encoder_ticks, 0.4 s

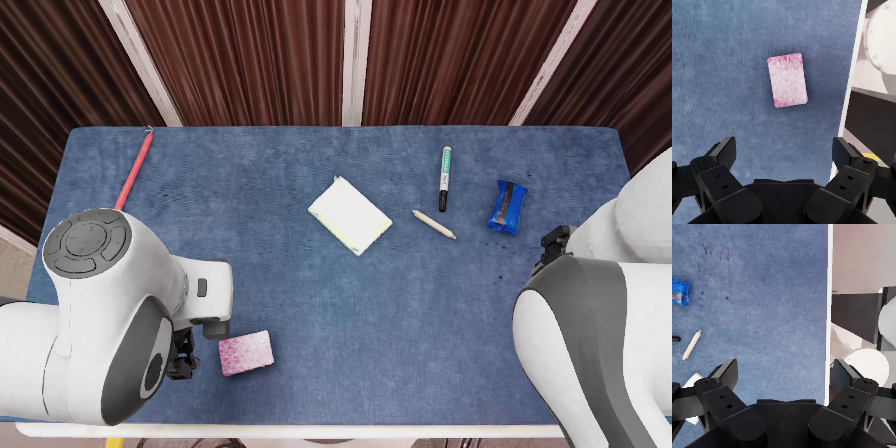R joints -1 -41 0 -153 0 112 45, 325 -256 311, -2 0 -100, -100 3 2, 85. L joints -3 -30 -6 -166 -4 135 34, 319 202 187, -2 0 -100, -100 -10 2, 85. Camera 181 -1 884, 40 0 -91, 1 -100 1
2035,1586,2053,303,2049,3317,2565,85,2010,1704,1984,161,1997,3580,2439,85

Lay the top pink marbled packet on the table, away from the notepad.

2035,1586,2053,303,2049,3317,2565,85,1987,1839,1939,132,1964,3743,2365,85
